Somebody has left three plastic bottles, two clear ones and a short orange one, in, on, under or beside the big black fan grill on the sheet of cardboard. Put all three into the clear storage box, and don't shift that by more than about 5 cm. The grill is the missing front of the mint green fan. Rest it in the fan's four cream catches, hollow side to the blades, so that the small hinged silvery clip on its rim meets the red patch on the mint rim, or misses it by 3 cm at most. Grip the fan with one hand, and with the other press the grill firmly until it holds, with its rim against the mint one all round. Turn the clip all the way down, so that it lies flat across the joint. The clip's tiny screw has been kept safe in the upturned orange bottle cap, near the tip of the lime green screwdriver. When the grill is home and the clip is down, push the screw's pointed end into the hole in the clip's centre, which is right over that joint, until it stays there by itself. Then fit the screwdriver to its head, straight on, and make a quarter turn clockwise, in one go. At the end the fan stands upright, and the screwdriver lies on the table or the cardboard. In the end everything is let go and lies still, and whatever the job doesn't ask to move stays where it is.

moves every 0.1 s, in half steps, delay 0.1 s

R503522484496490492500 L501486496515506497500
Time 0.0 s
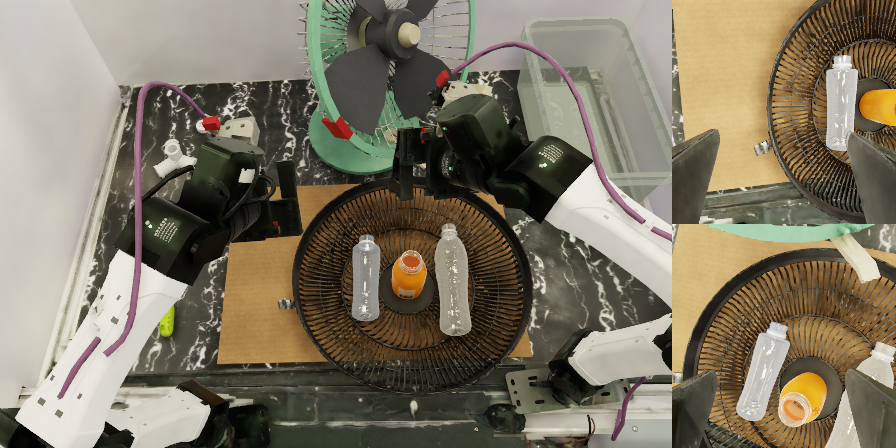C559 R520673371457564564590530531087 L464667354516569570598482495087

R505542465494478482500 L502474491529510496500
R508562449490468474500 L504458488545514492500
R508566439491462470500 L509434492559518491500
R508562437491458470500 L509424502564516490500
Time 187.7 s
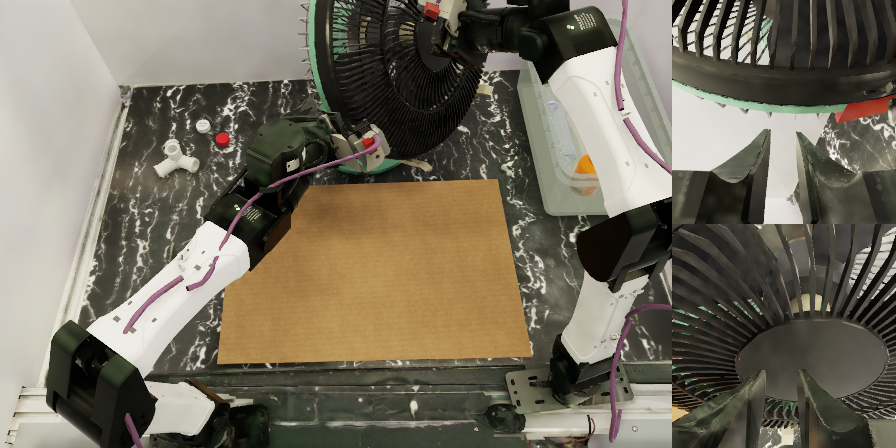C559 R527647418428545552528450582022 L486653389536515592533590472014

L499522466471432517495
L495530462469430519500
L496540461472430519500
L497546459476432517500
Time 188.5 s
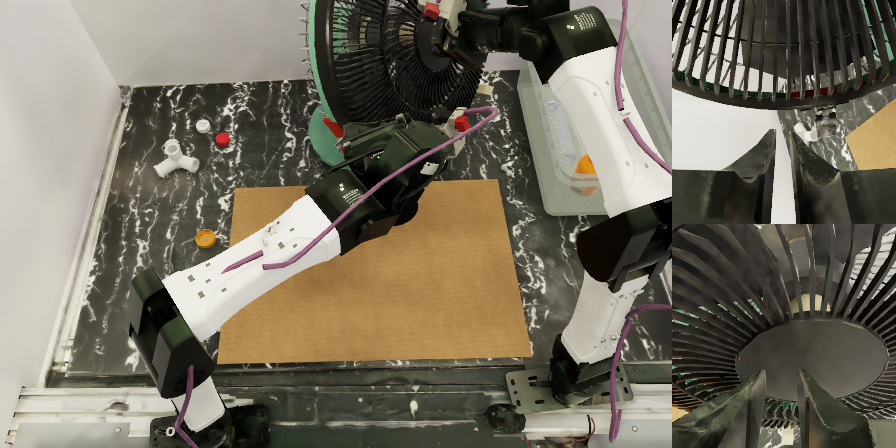C559 R527647418428545552528450582022 L498657381491529595542588477008

L489534488504466501500
L492526491504472501500
L493524492506476502500
L495522493503480505500
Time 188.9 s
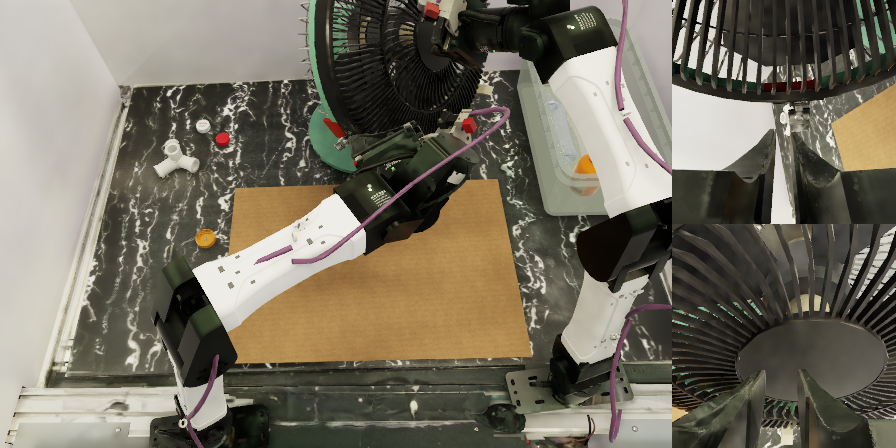C559 R527647418427545552528449582022 L500660380482528594547587484008

L495524493503480505500
L497522495502482507500
L495522493502482507500
L491518492500486510500
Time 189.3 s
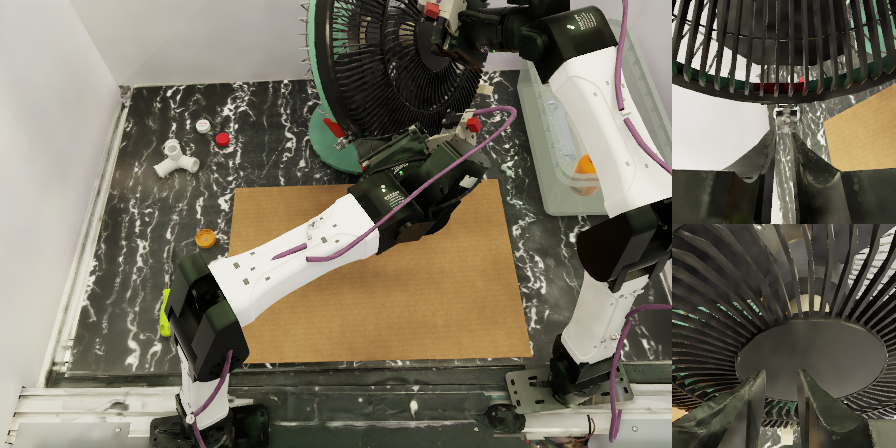C559 R527647418427545552528449582022 L501662380478526594551585488008

L488514493500488510500
L485510493498490512500
L484508495498490512500
L484508495498490512500
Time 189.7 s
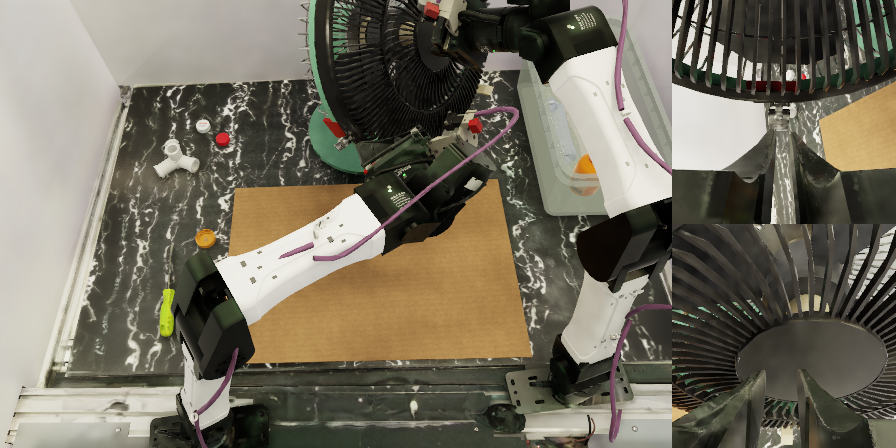C559 R527647418427545552528449582022 L502663380477526594552585489008

L485508496497492513500
L488510496497492513500
L490510497498496512500
L493504497499498507500
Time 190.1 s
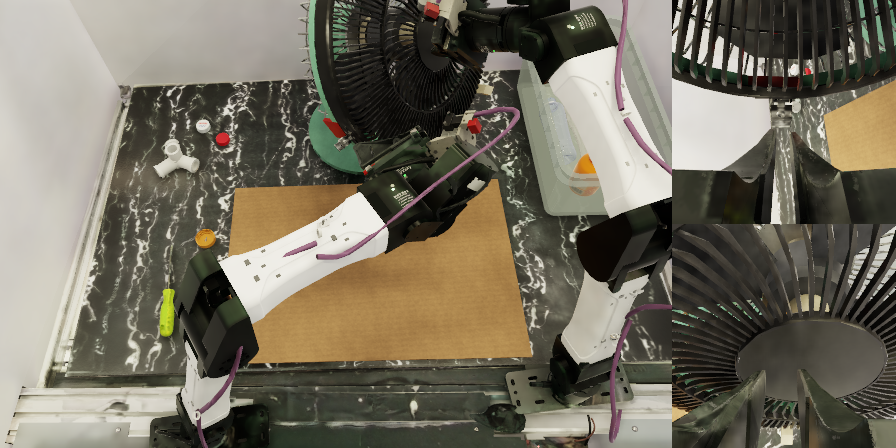C559 R527647418427545552528449582022 L500664380472525593548587491008

L494500498
L497500497
L497502497
hold
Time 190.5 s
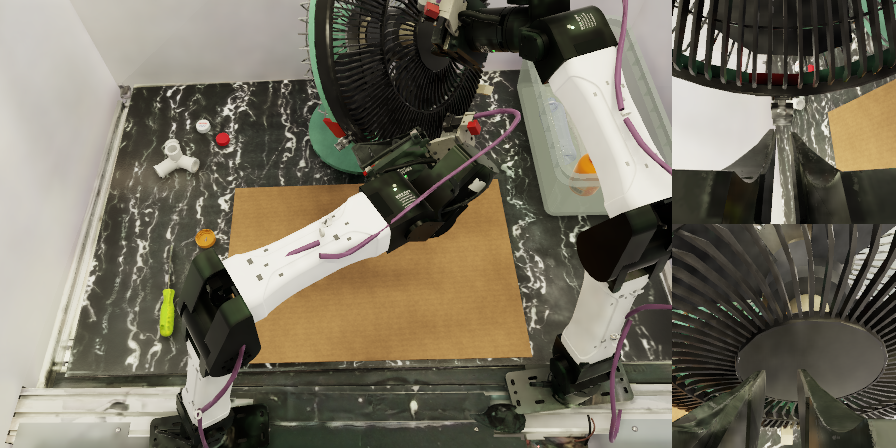C559 R527647418427545552528449582022 L500664380472525593548587492008

hold
L498496499
L500490500
L500490500
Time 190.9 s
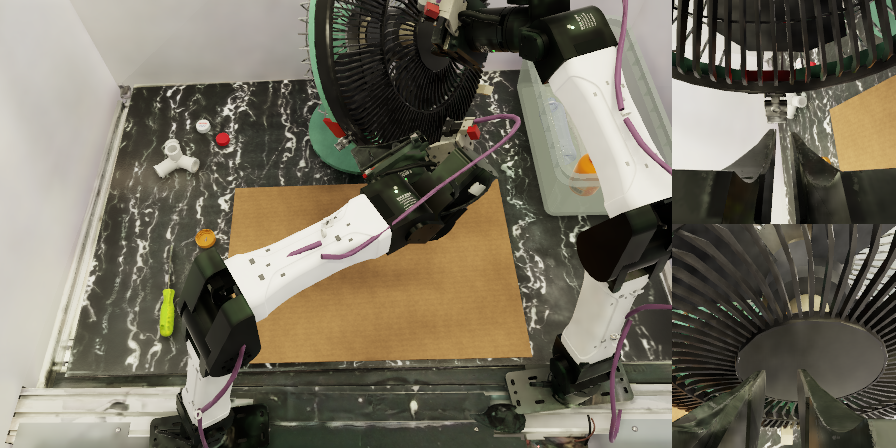C559 R527647418427545552528449582022 L500666380471525592545589490008

L500490500
L500490500
L498494499
hold
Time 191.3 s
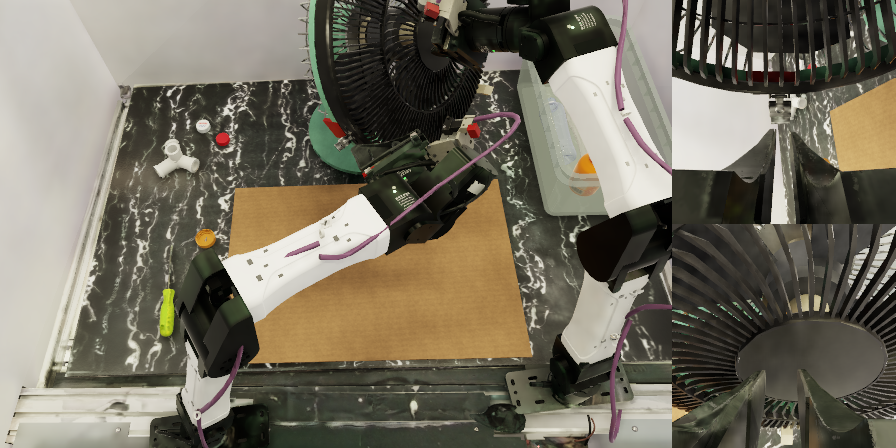C559 R527647418427545552528449582022 L500664380472524593547588491008

hold
L502504501
L502504501
L502504501
L492510509
L481516518
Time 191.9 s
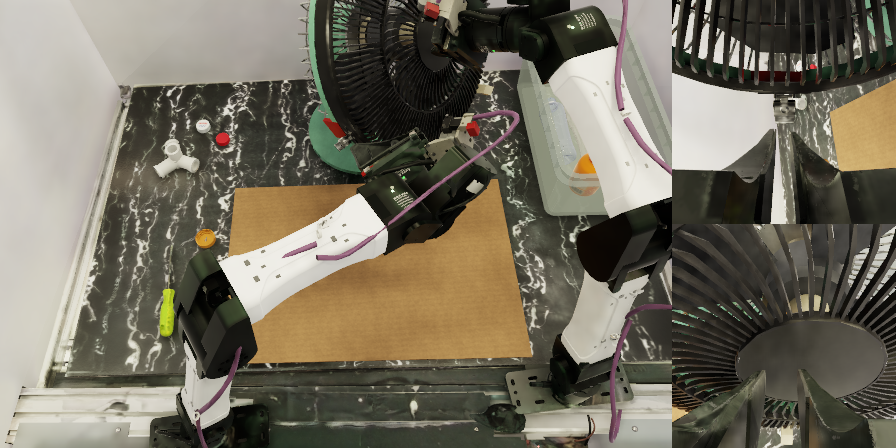C559 R527647418427545552528449582022 L500664379472524593548588492008

L473520524
L469516529
L472508531499500494500
L478504531
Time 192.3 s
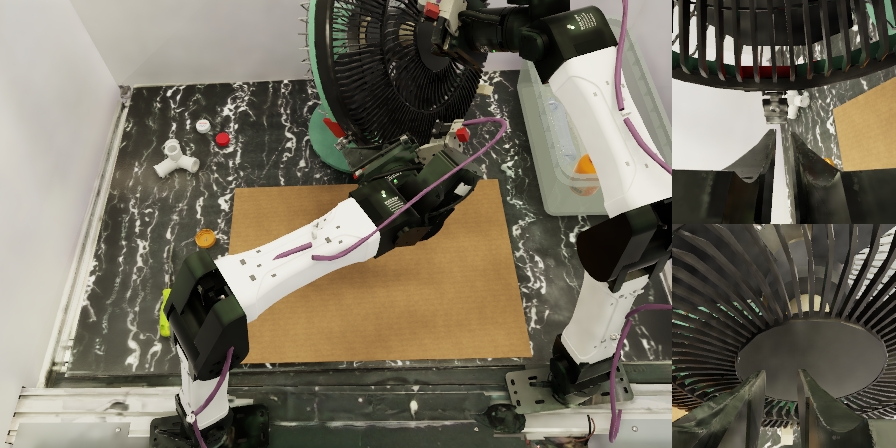C559 R527647418427545552528449582022 L495668382470524592545589491008

L486506527499504494500
L487510526
L490510525503508497500
L491506526504512495500
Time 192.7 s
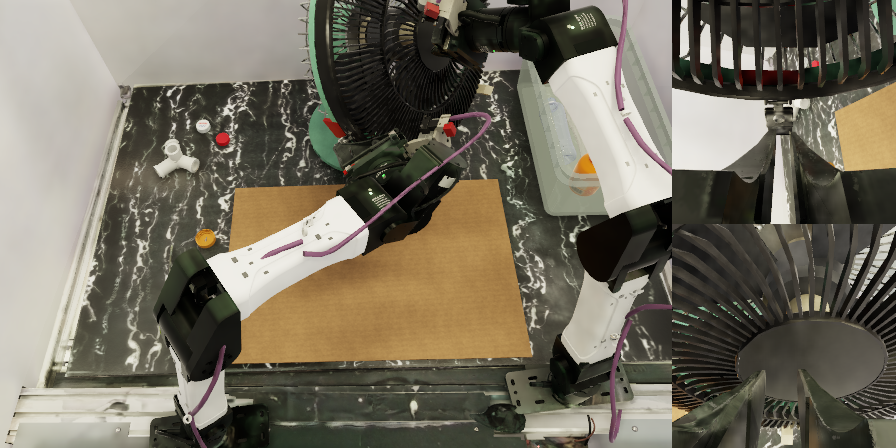C559 R527647418427545552528449582022 L492669384471525592545589491008

L495502522504510495500
L498494524506512492500
L501492527509514492500
L500496526508514493500
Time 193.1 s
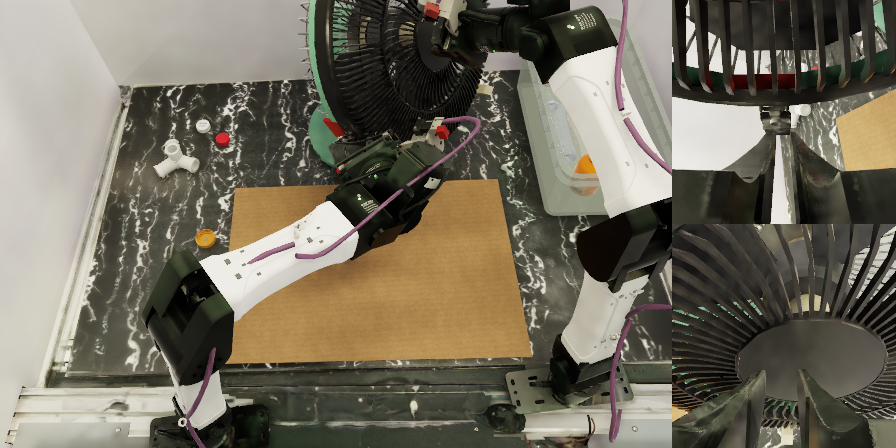C559 R527647418427545552528449582022 L491671386475523594545589490008

L503494528509516495500
L509490530511518493500
L512490530511520493500
L511488524508516493500
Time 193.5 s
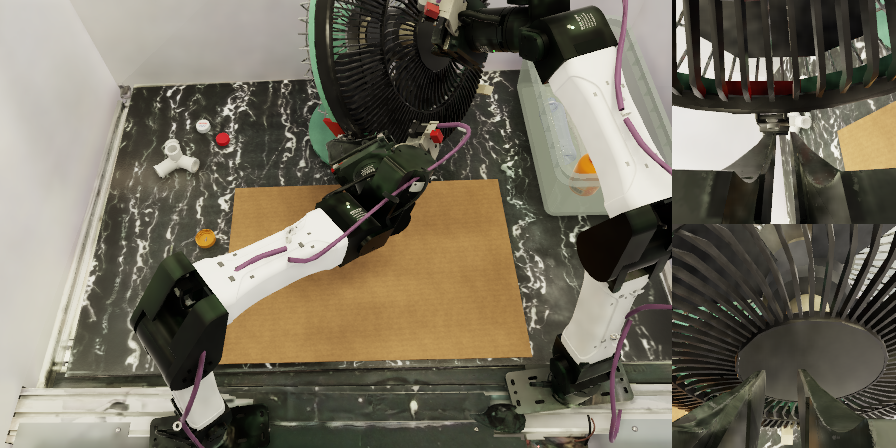C559 R527647418427545552528449582022 L490672388480521596544589490008

L511486519506512492500
L510486513505508494500
L507490511503506493500
L505494509502504494500
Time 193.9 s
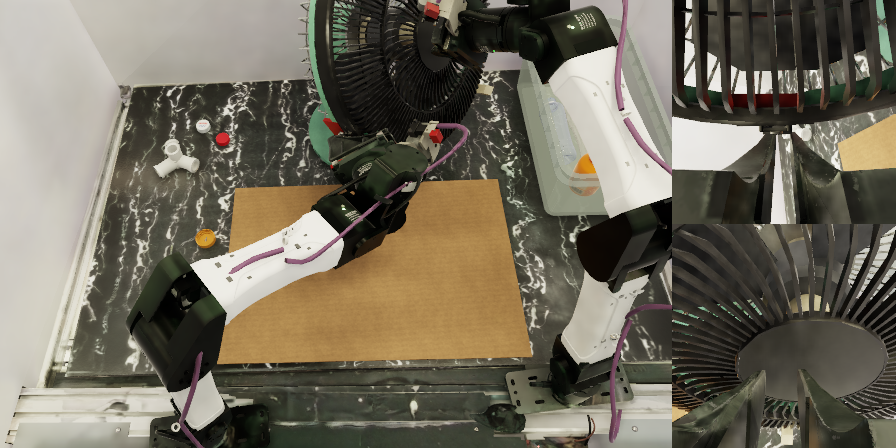C559 R527647418427545552528449582022 L491671390483519597545589490008

L505496509501504496500
L504496508
L502496507
L502496504
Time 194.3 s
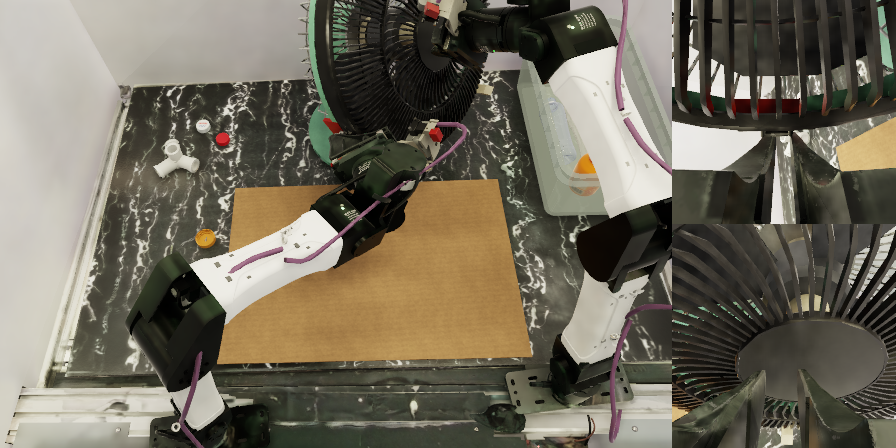C559 R527647418427545552528449582022 L491671390485519597546588490008

L503496503
L500496503
L500496503
L502496501
L502496501
L502496501
L502496501
L502496501
L502496501
L502496501
L502496501
L502496501
L502496501
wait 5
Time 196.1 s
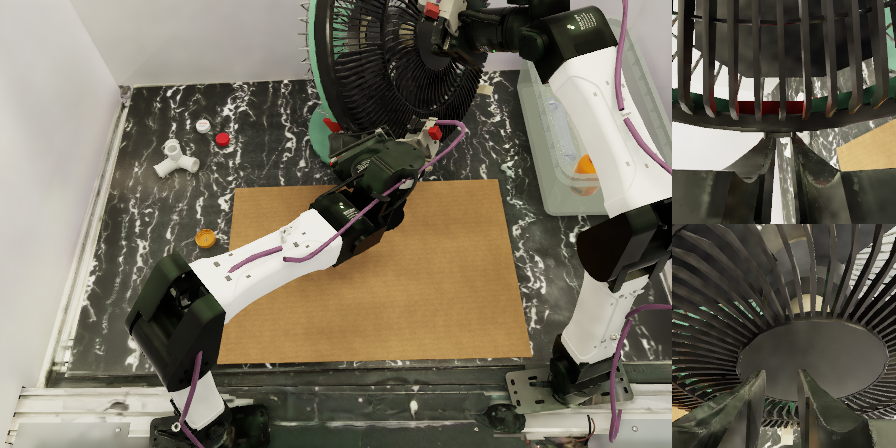C559 R527647418427545552528449582022 L491670391485519597546588490008

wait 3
L504502501501502498500
L507500501
L509500502503504497500
L510498503501506496500
L513498503502506494500
L515496504502506494500
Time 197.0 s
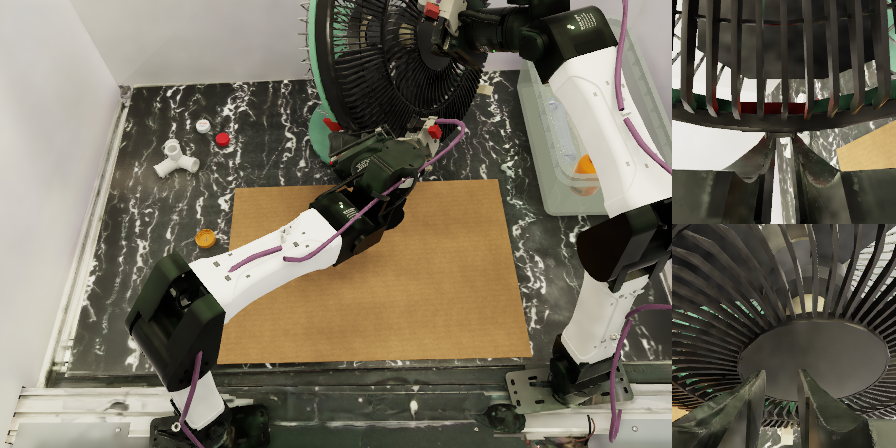C559 R527647418427545552528449582022 L491670391485518597547588491008

L515496504502506494500
L515496504502506494500
L515498504502506494500
L515498504502506494500
L515498504502506494500
L515498504502506494500
L515498504502506494500
L515498504502506494500
L513498503502506494500
L513498503501506496500
L502502478500502497500
L491506451497498500500
L470516435490492497516
L445528422484486495516
L409554431471476495512
L385584445458472497500
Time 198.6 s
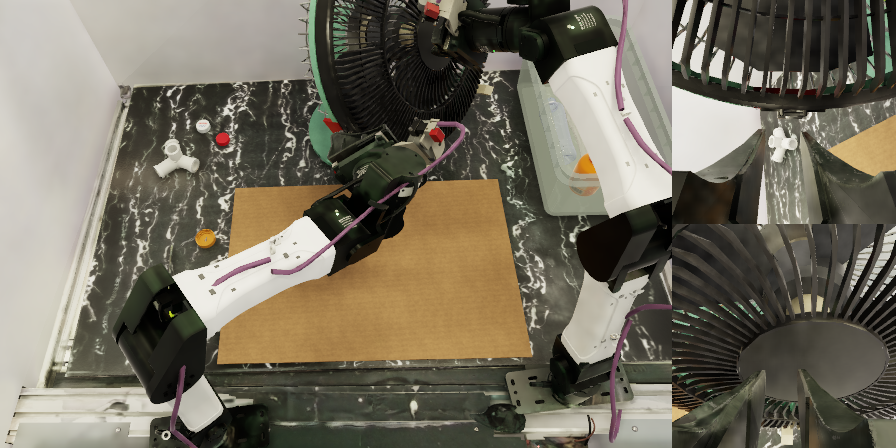C559 R527647418427545552528449582022 L491665384490520598557581489024

L392594459458474504500
R495500478500500500477 L388602461453474503500
R491502457501498498477 L388600458452474502500
R492502452501498498486 L399590457456478503500
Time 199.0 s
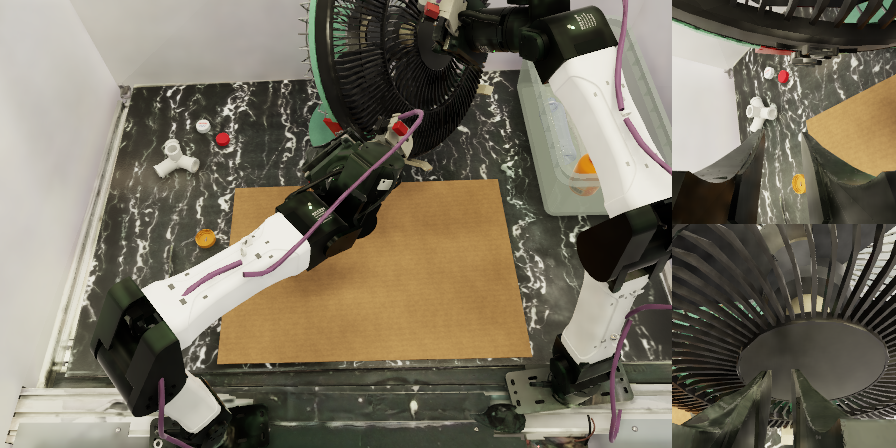C559 R528647417428545552528450582000 L481672382486535592565573482024

R485502452512492494500 L390588457456476500500
R479502460523484490500 L390590455453476498500
R481516472522484489500 L400584455456478500500
R478520477527480483500 L394590456453478501500
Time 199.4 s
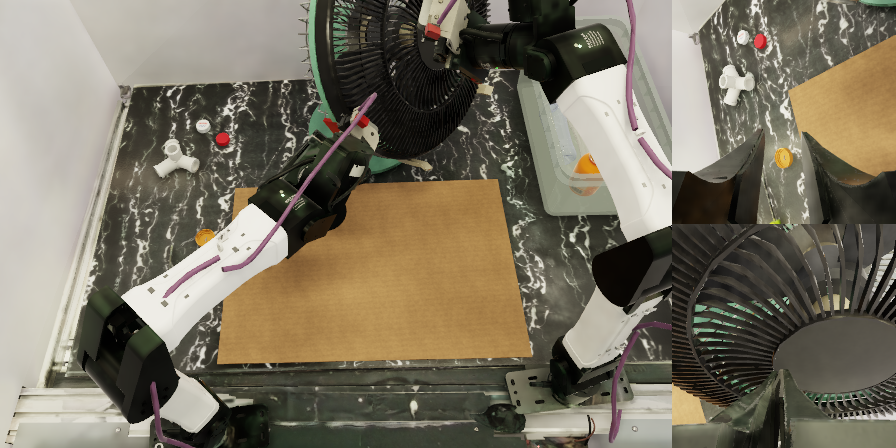C559 R526647408426545550522445581000 L469678382484550585574563477024

R478518480532478482500 L396594454450478498500
R478516482529480483500 L406586454455480502500
R479514478532476482500 L402588456450478501500
R478508477538474482500 L403592458447480498500
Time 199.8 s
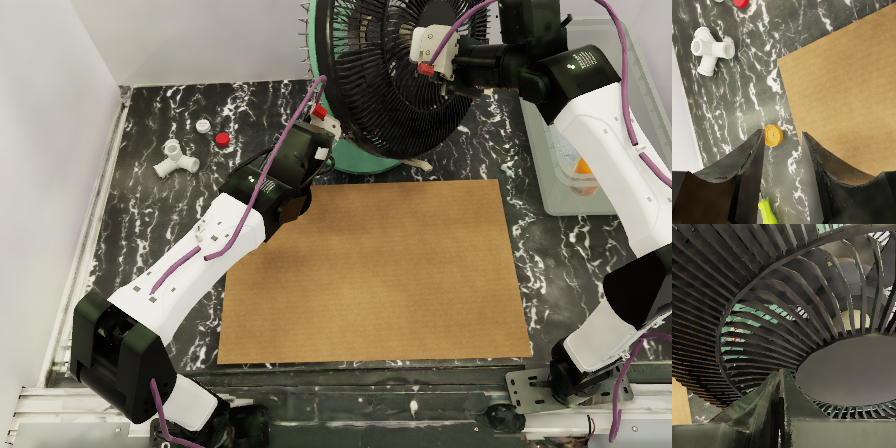C559 R523649405425545548510435576000 L460685382484563576581553474024

R481512482531478484500 L416582458453482501500
R478516477532474482500 L411586464450480498500
R473514476535472482500 L418592467444482496500
R479520478528476484500 L433582469450484498500
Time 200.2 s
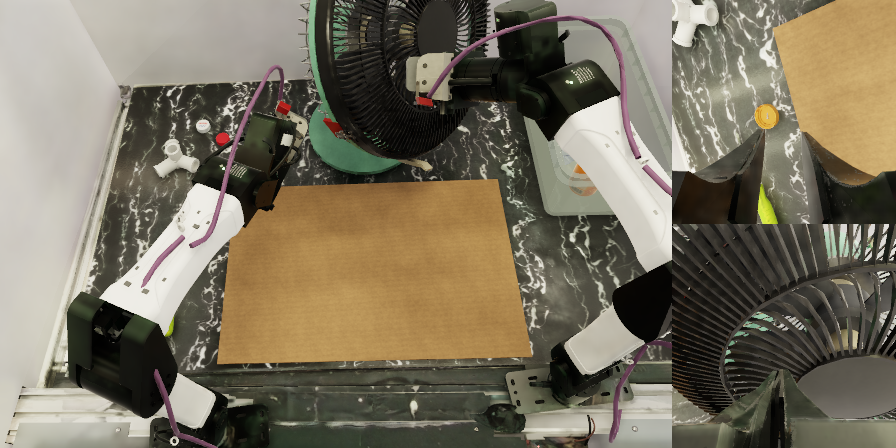C559 R522651401423544546496425566000 L450692382486574565587541472024

R476520473531474484500 L421584470447482496500
R474516471535472482500 L422584465445482494500
R476518475530476486500 L437570464451486497500
R474518471531472484500 L425576465447484496500
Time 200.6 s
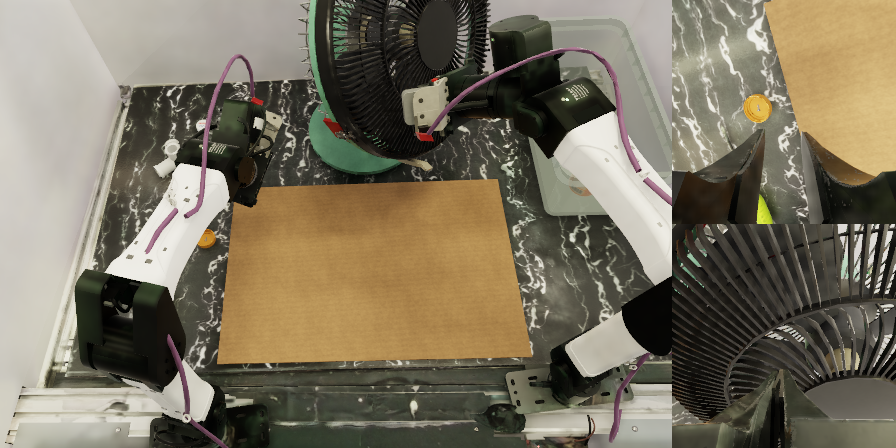C559 R519653397422545543483418555000 L440699386488584553592529475024

R474520471532472482500 L427582459441484493500
R479522475527476486500 L439568458447488496500
R473524470529472483500 L427576456443486495500
R472522467532470482500 L429580448438488491500
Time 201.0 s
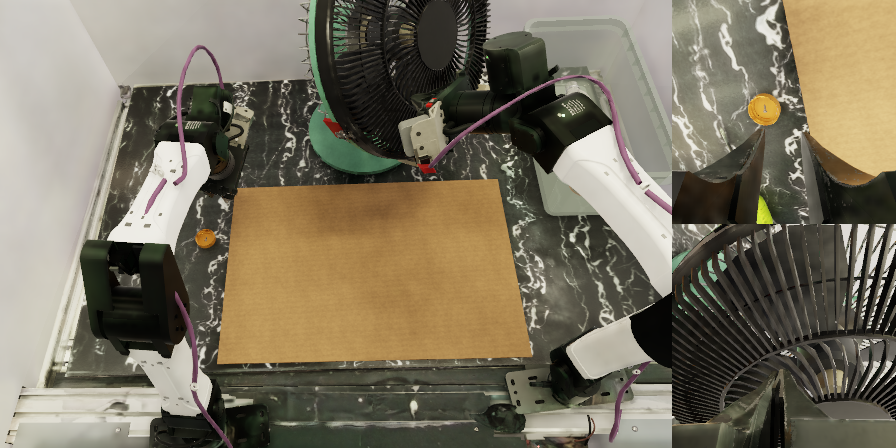C559 R517654393421545541472414542000 L432706389492591541596518479024

R476522473527474486500 L443566449445490492500
R472526475523474488500 L440572447444490493500
R468524479518476491500 L451572437444492493500
R465528479513476493500 L457564442447494493500
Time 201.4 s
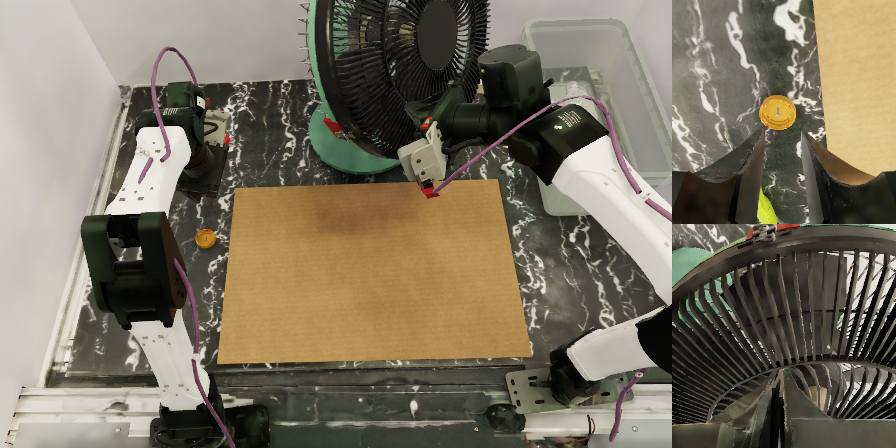C559 R514656390420546538462412528000 L424713392498596528598508483024

R471526482509480495500 L465554438453494495500
R473528486503482497500 L477554430457498499500
R472530490498484499500 L488550429462500503500
R470532489497484500500 L493548432466502504500
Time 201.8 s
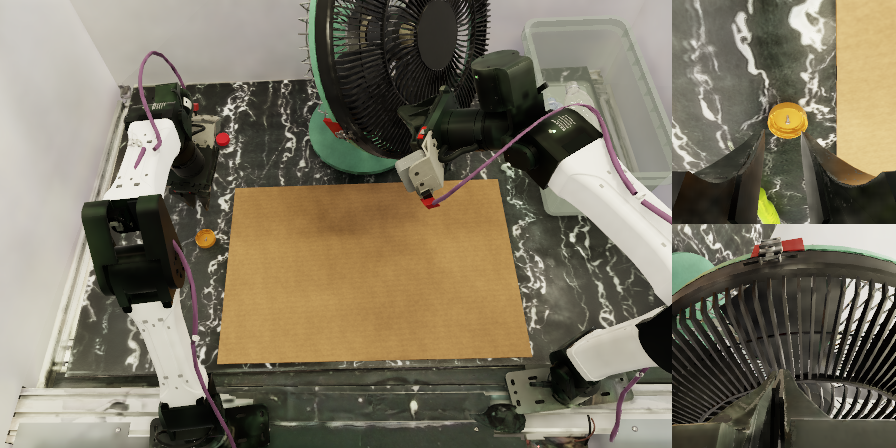C559 R512656389418546535459411521000 L421717392501598522599502485024

R469534490494486501500 L493554432467502506500
R471536495494486501500 L490560433467502506500
R473538496493488499500 L490562433467500506500
R473540496493488499500 L489562434467500506500
